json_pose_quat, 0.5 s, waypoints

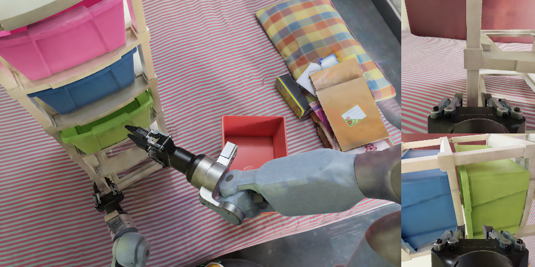R 454 145 516, 66 74 -9, -19 4 -98, 32. L 484 317 132, 88 34 -35, 36 -93 -1, 33. Camera 106 45 1241, 40 -7 -91, -19 -98 0
{"right": {"position": [0.454, 0.145, 0.516], "rotation": [0.647, -0.666, 0.322, -0.186], "gripper": 0.032}, "left": {"position": [0.484, 0.317, 0.132], "rotation": [0.107, -0.807, -0.147, -0.562], "gripper": 0.033}}

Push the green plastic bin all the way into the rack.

{"right": {"position": [0.464, 0.155, 0.519], "rotation": [0.636, -0.690, 0.258, -0.230], "gripper": 0.033}, "left": {"rotation": [0.107, -0.807, -0.147, -0.561], "gripper": 0.034}}
